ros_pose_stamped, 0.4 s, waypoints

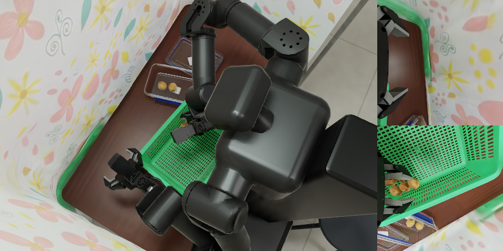R 221 -41 89, 46 -2 -89, 74 -55 39, 45. L 352 222 201, 79 -13 -61, -16 -99 0, 107. Camera 43 299 1382, 12 -25 -96, -89 -46 0
right_pose: {position: {x: 0.2206, y: -0.0408, z: 0.0887}, orientation: {x: 0.856, y: 0.460, z: 0.205, w: 0.120}}
right_gripper: {position: 0.0447}
left_pose: {position: {x: 0.3523, y: 0.2218, z: 0.2014}, orientation: {x: 0.893, y: -0.070, z: 0.442, w: 0.036}}
left_gripper: {position: 0.1066}

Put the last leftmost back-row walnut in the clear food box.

right_pose: {position: {x: 0.2121, y: -0.0347, z: 0.0690}, orientation: {x: 0.850, y: 0.468, z: 0.202, w: 0.129}}
right_gripper: {position: 0.0454}
